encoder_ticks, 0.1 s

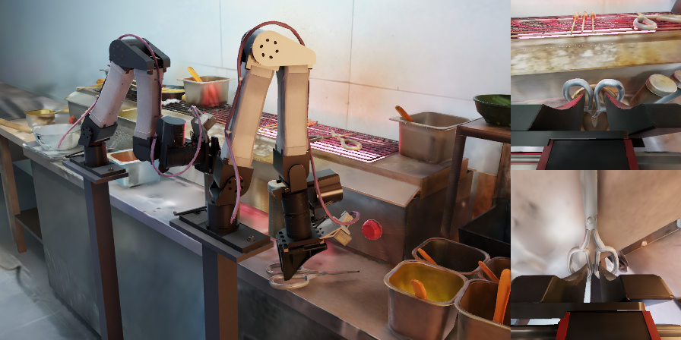R joints -27 104 15 8 2 8, 132 -357 11, 12 -9 -99, -58 -81 1, 23. L joints -72 123 28 85 -67 -9, 254 14 156, 99 -8 -7, -8 -100 -1, 40. Camera -578 -1022 575, 64 70 -32, 74 -68 0
1739,3231,2215,2137,2069,2143,23,1234,3451,2372,3011,1291,1944,40

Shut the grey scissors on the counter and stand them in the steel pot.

1740,3221,2215,2145,2066,2139,0,1234,3451,2372,3011,1291,1944,41
